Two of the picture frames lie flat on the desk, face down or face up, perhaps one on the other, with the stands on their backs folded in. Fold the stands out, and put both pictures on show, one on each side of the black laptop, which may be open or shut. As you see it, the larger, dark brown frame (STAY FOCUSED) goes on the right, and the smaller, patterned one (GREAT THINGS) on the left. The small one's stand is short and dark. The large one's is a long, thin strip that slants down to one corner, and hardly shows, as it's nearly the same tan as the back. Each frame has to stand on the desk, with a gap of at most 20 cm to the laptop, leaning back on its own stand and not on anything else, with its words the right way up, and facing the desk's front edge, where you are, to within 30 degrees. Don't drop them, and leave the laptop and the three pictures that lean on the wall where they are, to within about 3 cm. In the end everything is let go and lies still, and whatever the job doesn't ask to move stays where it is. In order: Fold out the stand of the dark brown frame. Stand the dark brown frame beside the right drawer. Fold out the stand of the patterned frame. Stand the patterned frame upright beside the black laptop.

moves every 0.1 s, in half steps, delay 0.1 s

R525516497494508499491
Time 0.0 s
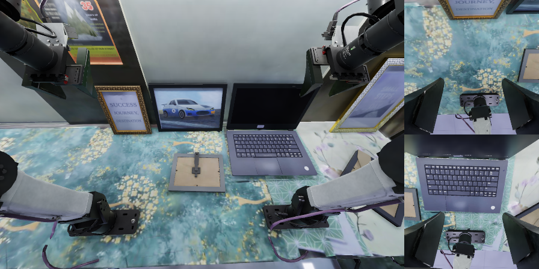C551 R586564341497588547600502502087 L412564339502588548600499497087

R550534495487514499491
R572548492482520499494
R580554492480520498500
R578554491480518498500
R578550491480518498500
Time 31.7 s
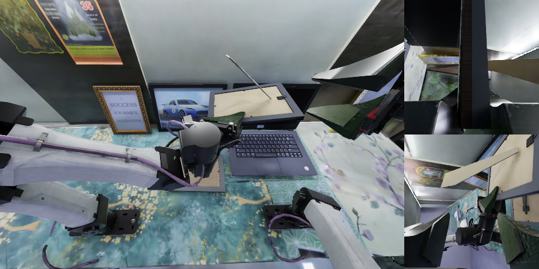C551 R549539305453524585540592496072 L527571326546501589480403512014

R511516505491508499500 L497390493510502457490
R508516502491506499500 L497390493510502457490
R504516500491502499500 L497390493510502457490
R504516500491502499500 L497392493510502457490
R504516500491504499500 L497392493510502457490
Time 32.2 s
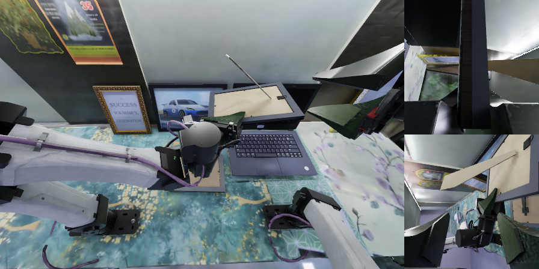C551 R550539306455524586540591495072 L527570326546501589480403512014

R504516500491502499500 L494400494509502459490
R506516501491504499500 L492412493508502463490
R506516501491504499500 L492416493507502465490
R504516500491502499500 L492416493507502465490
R504516500491504499500 L492416493507502465490
R504516500491504499500 L492416493507502465490
R506516501491504499500 L492416493507502465490
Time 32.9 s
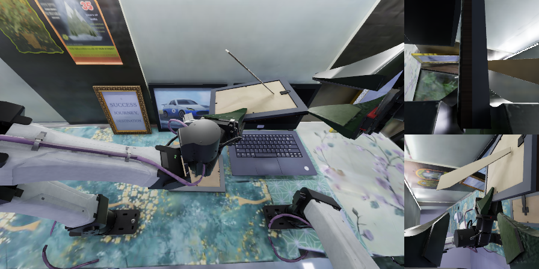C551 R550539306454524585540591496072 L527567326546499589476403511014

R510516503491506499500 L491420495506502466490
R510516503491506499500 L490432497506500471490
R506516501491504499500 L490448497505500477490
R503516499491502499500 L490460497504500481490
R503516499491502499500 L490462497503502483490
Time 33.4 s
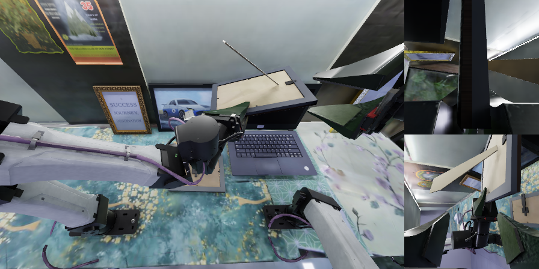C551 R550539306455524586540592495072 L528562325546494589469405509014

R504516500491502499500 L490464497503502483490
R508516502492504498500 L492466498503502483490
R508516502491504499500 L492464498503502483490
R504516500491502499500 L492466498503502483490
R503516499491502499500 L492466498503502483490
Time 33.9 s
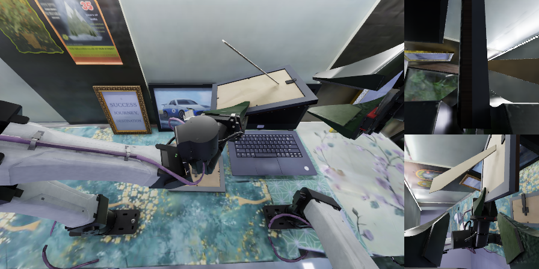C551 R550539306455524586540592495072 L528561325546493589469405509014

R503516499491500499500 L492466498502502485490
R504516500491502499500 L492468498502502485490
R506516501491502499500 L492468498502502485490
R504516500491502499500 L492468498502502485490
R503516499491502499500 L492468498502502485490
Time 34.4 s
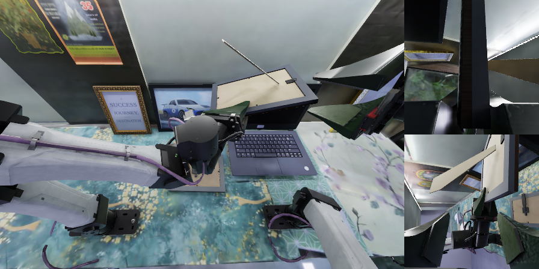C551 R550539306455524586540592495072 L528561325546493589468406509014

R503518499491500499500 L492468498502502485490
R503518502491502499500 L492470498504502486490
R505516503491504499500 L492472498503500488490
R507518504491504499500 L494480499502500492490
R510516506492506498500 L494486499
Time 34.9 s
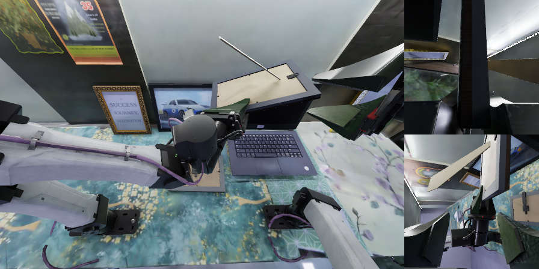C551 R549539305453524585540592496072 L527559325545490589464407508014

R512516507492508498500 L496488500
R512516507492508498500 L496488500
R512516507492508498500 L496490500
R512516507492508498500 L496488500
R512514507492508498500 L496490500
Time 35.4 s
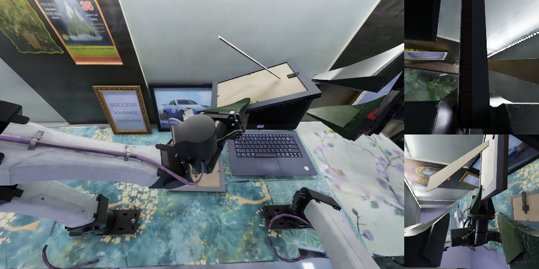C551 R549539305453525585540591496072 L527559325545490589464407508014

R512514507494506499500 L496490500
R510514506494506499500 L496490500
R509514505493504500500 L496490500
R502516501491500499500 L496490500
R502516501491500499500 L496490500
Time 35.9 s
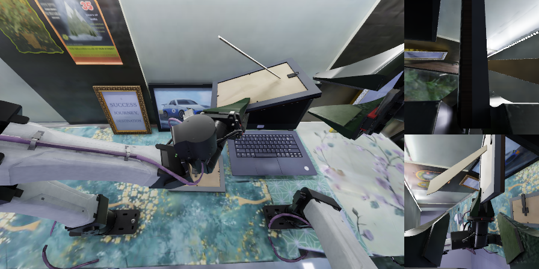C551 R550539306455524586540592495072 L527559325545490589463407508014

R503516502491502499500 L497490498
R510516506492506498500 L496492500
R512516507492508498500 L496494500
R512516507492508498500 L498496499
R512516507492508498500 L498496499
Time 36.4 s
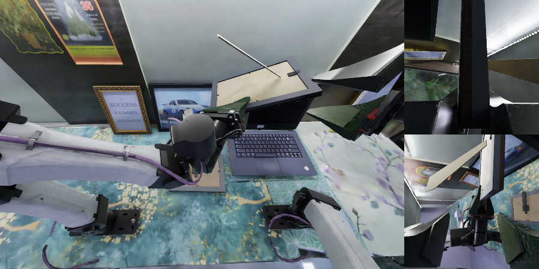C551 R549539305453525585540591496072 L527558325545489588463408508014

R510514506492506498500
R510514506494506499500
R510514506494506499500
R500530528491506499506
R489542545489506498506
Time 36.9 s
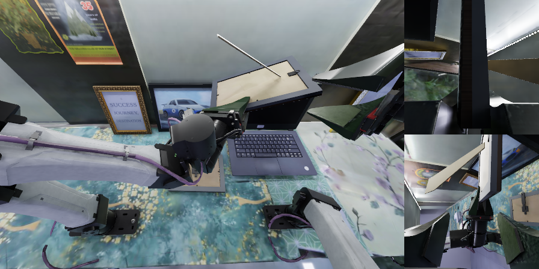C551 R550540305454525585540591495073 L527558325545489588463408508014

R491546565491512499500
R528526585498540499500
R538512591504548498500
R522510572504532498500
R509516562499520497500
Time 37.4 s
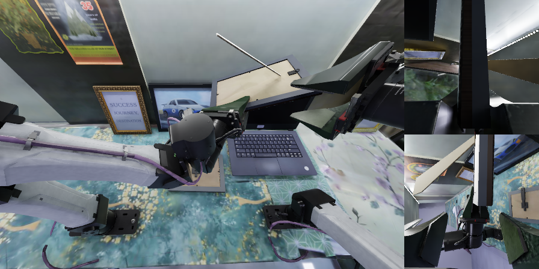C551 R545545310449528581540591493078 L527557325545489588462408508014

R509520555498518496500
R508520549498516496500
R503520542498512496500
R504520540498512496500
R501522540498510496500
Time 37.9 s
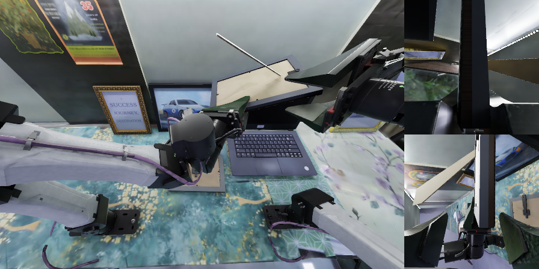C551 R545546315452528583540592493078 L527557325545489588462408508014

R501524540498510496500
R501522538498510496500
R504520533498510496477
R506518529498510496477
R508518526496510495486
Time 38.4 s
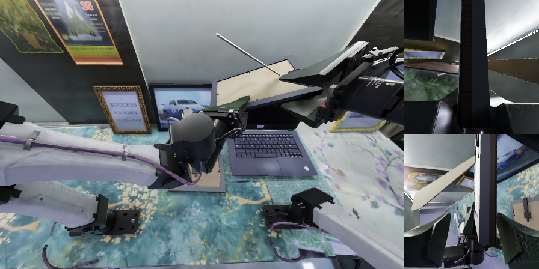C551 R544546318452527584539592493062 L527557325545489588462408508014

R507518523496510495500
R507518523496510495500
R508518521496510495500
R508518521498510496477
R506518520498508496477
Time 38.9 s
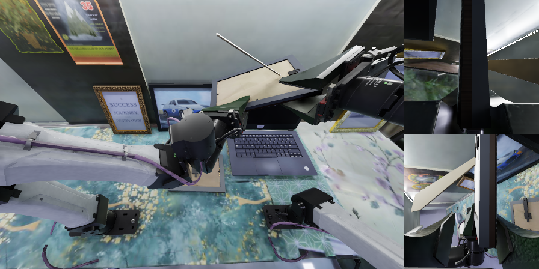C551 R544546318453527584539592492050 L527557325545489588462408508014

R506518520496508495486
R506516520498508496500
R507516519498508496500
R506516520498508496500 L502504501
R506516520498508496468 L502504501
R506516520498508496468 L502504501
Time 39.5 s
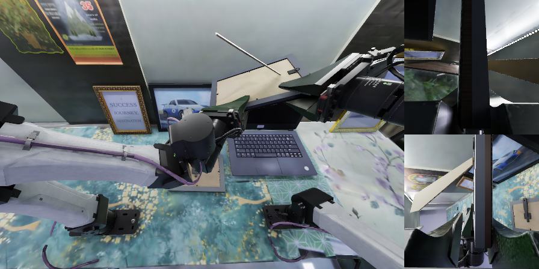C551 R544547319453528584539591492024 L526556325545488589461408507014

R506512520499508495484 L505510499
R506512518498508496486 L507514500
R506512518498508496486 L507512500
R506512518498508496486 L505512499
R506512518498508496490 L507512500
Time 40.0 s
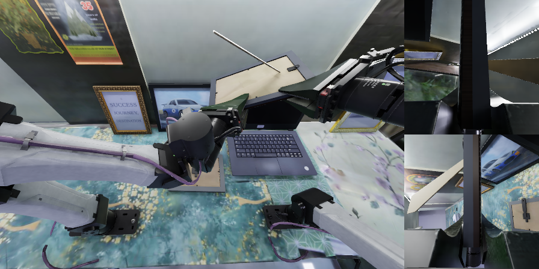C551 R544547319454528584540591491014 L526556325544487589460409507014

R506510518498508496490 L507512500
R506510518499508497490 L507512500
R506510518499508497490 L505512499
R506510518498506496490 L505512499
R506510518499506497490 L505512499
R506510518499506497490 L508512498
R504510516499506497490 L505512499
R504510516499506497490 L505512499
R504510516498506496490 L505512499
R506510518498506496490 L505512499
R506510518499506497490 L505512499
R506510518499506497490 L505512499
R504510516499506497490 L505512499
R504510516499506497490 L505512499
R504510516499506497490 L505512499
R506510518499506497490 L505510499
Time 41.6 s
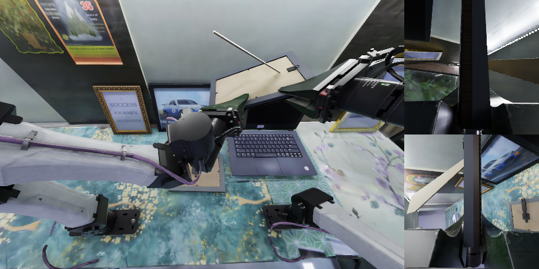C551 R544547319454528584540591491014 L526556325544488589460409507014

R506510518499506497490 L505510499
R504508516499506497490 L505508499
R502508515 L505508499
R504508516499506497490 L505506499
R505506515499506497490 L505506499
R505506515499506497490 L507506497
R505506515499506497490 L505506499
R505506515499506497490 L507506497
R505506515499506497490 L507506497501502503537
R505506515499506497490 L505506496501502503537
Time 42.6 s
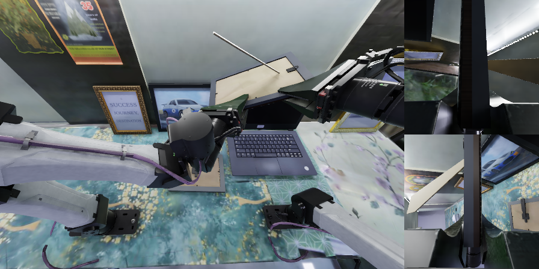C551 R544548319454529584541591491014 L526556325544488589460409508017

R504504512 L504506498501502503529
R501488498 L500506500
R499476490510498503490 L499506502
R497476486509496505490 L498508503
R497476486509494505490 L497508505
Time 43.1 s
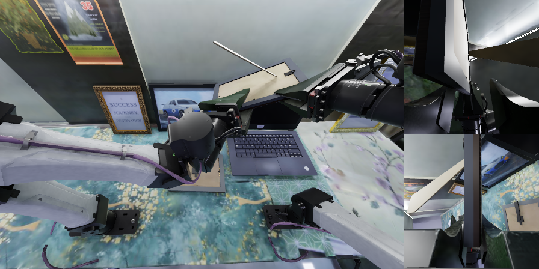C551 R545552323459534585543589485014 L527556325547488587461408509050

R495476485509494505490 L483510478
R495476485509494505490 L469514451499494502500
R495476485509494505490 L454520430500494504500
R497476486509496505490 L442526430500488504500
R497476486509496505490 L431530472500490519530
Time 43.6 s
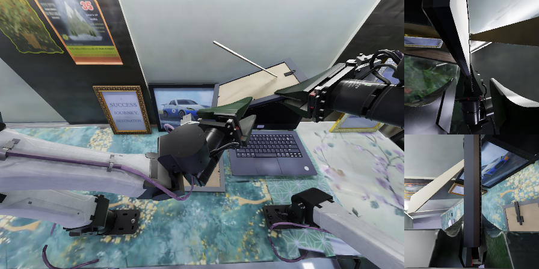C551 R545552323459534585543589485014 L526556314552487584460409510050

R495476485509494505490 L423534507501492533530
R495474485509494505490 L416544531499498548518
R495476485509494505490 L420564540497502559500
R495476485509494505490 L432596538492508570500
R495476485509494505490 L442622537488512577500
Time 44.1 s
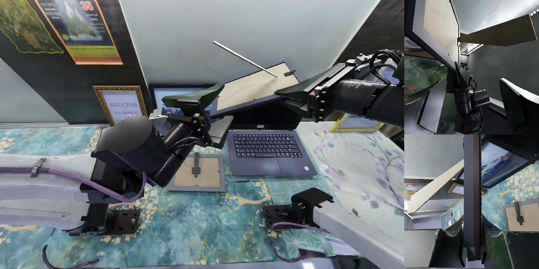C551 R545552323459534585543589485014 L509550314553490584467406509079

R495474485509494505490 L463622527487512567500
R495476485509494505490 L458618526484512565500
R497476486509496505490 L451610527482512561500
R497476486509496505490 L447592529483508555500
R496478488509496505490 L438572525483510551500
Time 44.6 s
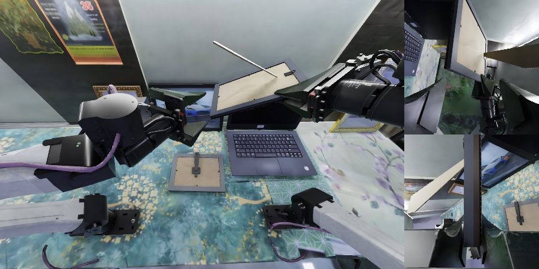C551 R545552323459534585543589485014 L498561322558512581497401517079

R496478488509496505490 L434556521483514548500
R496478488509496505490 L432548520483512543500
R501498468501494494490 L429546509481514542500
R505516445495492485490 L426548499480518544500
R509528431490490478490 L426548499480516541500
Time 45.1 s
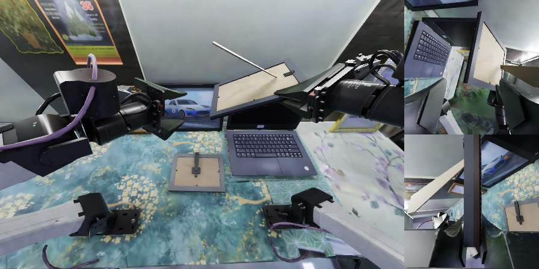C551 R545553322459536584544588484014 L484566328556531576518405526079

R526534429490494470490 L421544487481518540500
R542532439492500467490 L421542476479522539500
R551524447496504467490 L419540472479524539500
R554522458497506466490 L421538461480526537500
R557522464498508464490 L424544452477530538500
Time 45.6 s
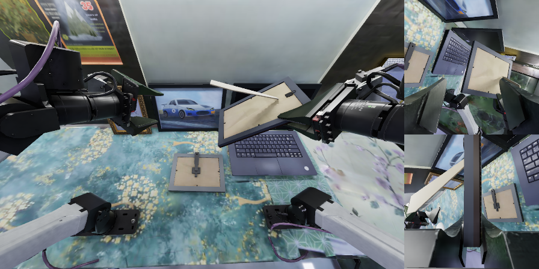C551 R548562311464550579558578478014 L466567329553547570536412532079

R560520471501508463490 L424552447475530537500
R566516477501510463490 L427556439474532536500
R570512481503514464490 L431560432472534535500
R568510485503514464490 L436558428471534532500
R577510488501518461490 L461548441478528522500
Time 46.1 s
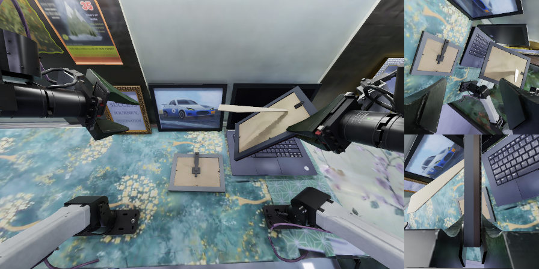C551 R557569309480559578572563471014 L450569322550562561555423533079

R585510491499520455490 L483538455483522513500
R591510492497524451490 L498532468484516507500
R595510497496528449490 L498524480485510505500
R597508498492530448490 L498522487486506503500
R599506499490532447490 L496520491486504503500
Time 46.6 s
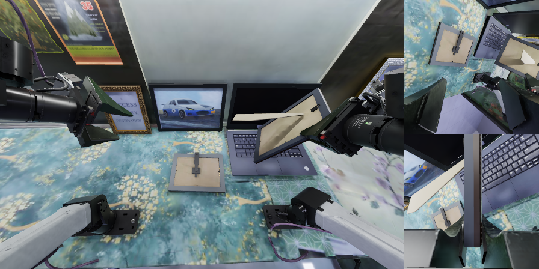C551 R569573309505563578581544460014 L446572317551567553563428531079

R600502497487534448490 L498518492489502503500
R597500494487532448490 L497518493489502503500
R598496492484534448490 L497518493489502503500
R599494487482536449490 L496520495487500502500
R599492487479538450490 L496518495487500502500
